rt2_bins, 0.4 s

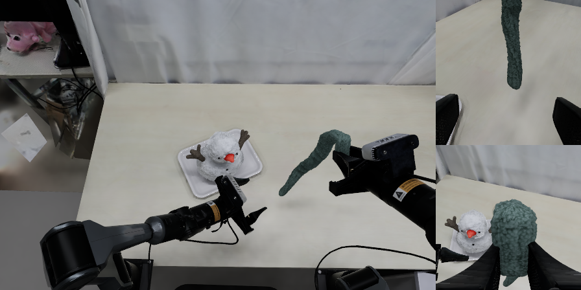R 217 -196 445, 75 36 -55, 41 -91 -4, 21. L 210 -43 186, 48 -77 -43, -86 -51 -3, 84. Camera -44 40 958, 47 2 -88, 4 -100 0

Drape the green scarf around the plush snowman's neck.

0 120 135 136 127 122 141 255 127 116 117 128 129 124 50
